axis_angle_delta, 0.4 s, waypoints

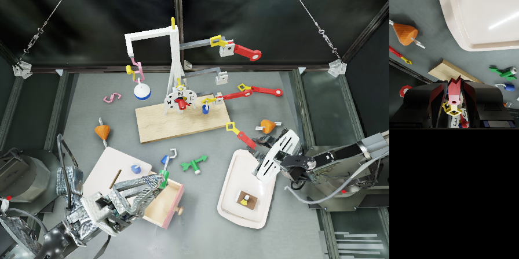R 73 -208 116, 56 36 -75, -73 64 -23, 17. L -90 24 375, 62 -79 0, -1 -1 -100, 16. Camera -196 -27 821, 42 -2 -91, -2 -100 1

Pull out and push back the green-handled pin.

right position: -7.7 -2.7 -5.7; rotation: -0.11 0.81 -0.58 27.0; gripper: 0.3
left position: 0.1 -0.2 -0.4; rotation: 0.56 -0.83 0.01 0.6; gripper: 0.1
